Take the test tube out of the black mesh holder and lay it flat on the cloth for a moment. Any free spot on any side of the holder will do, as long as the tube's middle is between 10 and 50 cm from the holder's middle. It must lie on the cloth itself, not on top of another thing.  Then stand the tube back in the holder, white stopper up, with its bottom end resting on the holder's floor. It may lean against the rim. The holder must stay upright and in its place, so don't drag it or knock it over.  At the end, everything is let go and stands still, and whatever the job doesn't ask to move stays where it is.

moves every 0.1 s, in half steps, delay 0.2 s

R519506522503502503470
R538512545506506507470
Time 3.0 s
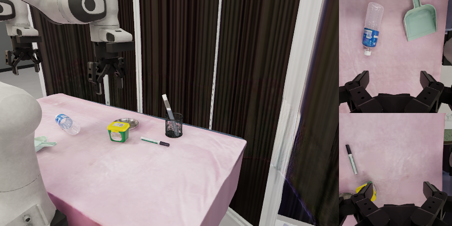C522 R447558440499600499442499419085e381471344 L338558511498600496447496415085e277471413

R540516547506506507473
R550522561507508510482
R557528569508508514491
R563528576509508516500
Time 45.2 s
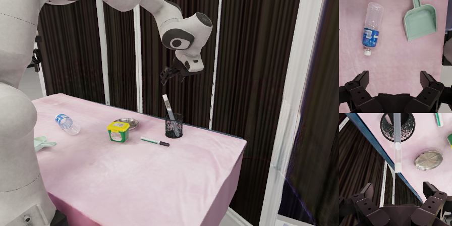C522 R499568509467580550417500445085e432478406 L338558511498600496447496415085e277471413

R503504495
hold
hold
hold
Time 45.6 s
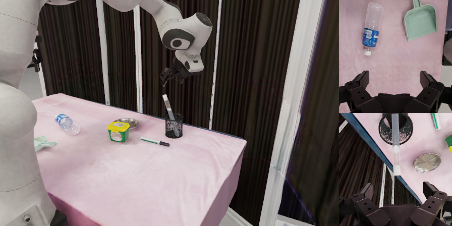C522 R499569508467581549417499445085e432478406 L338558511498600496447496415085e277471413

hold
hold
hold
hold
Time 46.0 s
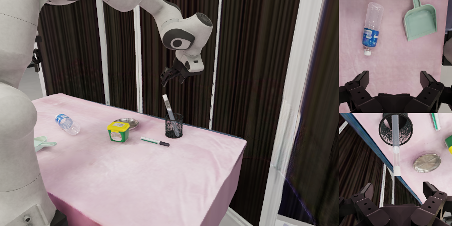C522 R499569507467581549417499445085e432478406 L338558511498600496447496415085e277471413

hold
hold
hold
hold
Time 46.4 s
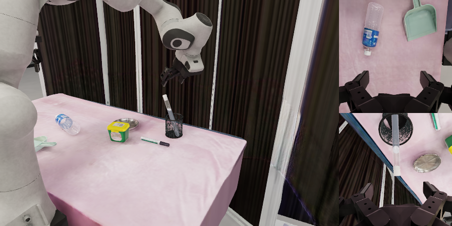C522 R499569508467581549417499445085e432478406 L338558511498600496447496415085e277471413

hold
hold
hold
hold
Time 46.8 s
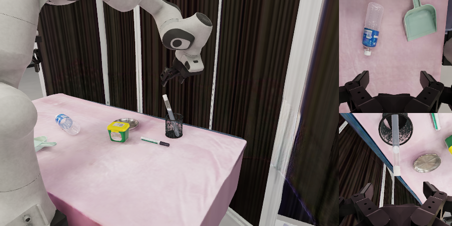C522 R499569508467581549417499445085e432478406 L338558511498600496447496415085e277471413

hold
hold
hold
hold
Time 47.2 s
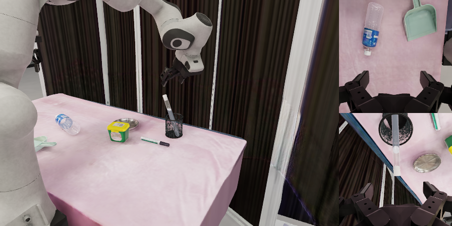C522 R499569508467581549417499445085e432478406 L338558511498600496447496415085e277471413

done
